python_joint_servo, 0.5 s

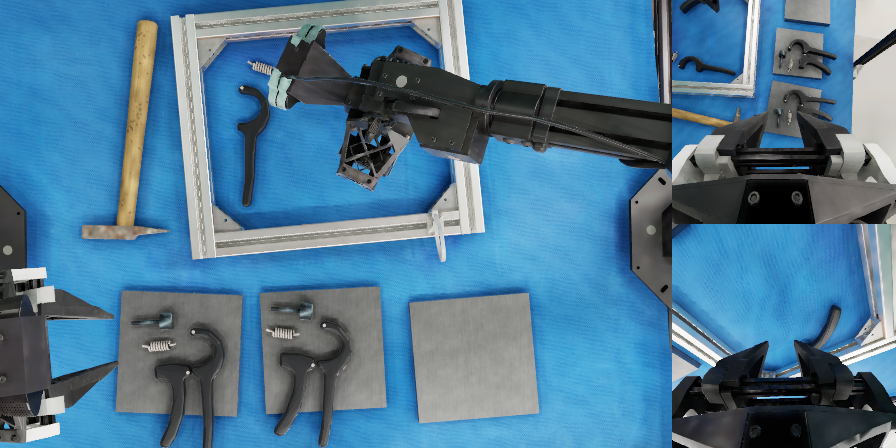R joints -18 24 8 0 60 9, 131 -66 47, -1 -4 -100, 90 -44 1, 38. L joints -41 -39 57 36 46 -70, -96 228 175, 1 -64 -77, -99 -12 9, 41. Camera 1 -3 836, 2 -1 -100, -2 -100 1
right.servo_j([-0.308, 0.427, 0.136, -0.007, 1.050, 0.152])
right.gripper.move(0.038)
left.servo_j([-0.721, -0.674, 0.998, 0.627, 0.794, -1.217])
left.gripper.move(0.041)

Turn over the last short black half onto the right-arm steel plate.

right.servo_j([-0.450, 0.425, 0.127, -0.005, 1.041, 0.107])
